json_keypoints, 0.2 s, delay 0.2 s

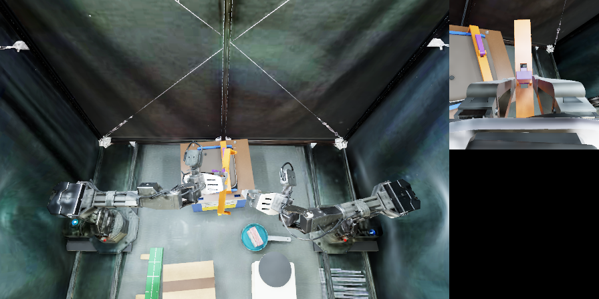R 46 -76 386, 56 64 -53, -11 70 71, 28. L 113 8 369, 59 -59 -56, -23 -78 58, 20. Camera -223 18 1238, 45 -2 -90, 0 -100 2
{"right": {"points": [-21.6, -151.8, 450.3, 48.2, -92.2, 369.4, 42.8, -59.0, 403.3]}, "left": {"points": [42.7, 78.2, 436.4, 108.4, -7.6, 380.6, 117.7, 23.6, 357.7]}}

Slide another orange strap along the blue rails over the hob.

{"right": {"points": [30.2, -178.4, 439.5, 103.7, -136.4, 351.1, 97.0, -96.5, 377.7]}, "left": {"points": [78.0, 108.9, 414.0, 147.6, 50.7, 334.7, 150.2, 68.7, 326.3]}}
